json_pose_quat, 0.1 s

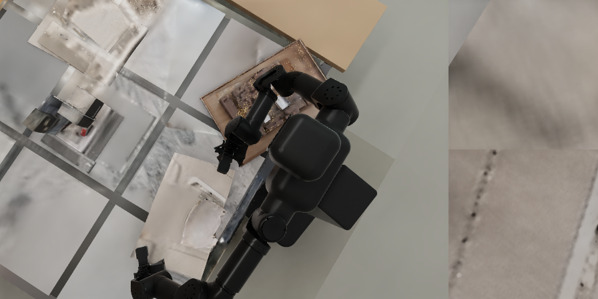R 243 123 71, -1 47 -88, 97 22 11, 0. L 252 732 74, 8 14 -99, -70 -70 -16, 0. Camera 203 180 1386, 5 -9 -99, -84 -54 1
{"right": {"position": [0.243, 0.123, 0.071], "rotation": [0.155, -0.595, -0.766, -0.190], "gripper": 0.000}, "left": {"position": [0.252, 0.732, 0.074], "rotation": [0.080, -0.922, 0.379, -0.011], "gripper": 0.000}}

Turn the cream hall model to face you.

{"right": {"position": [0.232, 0.134, 0.073], "rotation": [0.156, -0.592, -0.766, -0.196]}, "left": {"position": [0.259, 0.741, 0.073], "rotation": [0.090, -0.919, 0.383, -0.012]}}
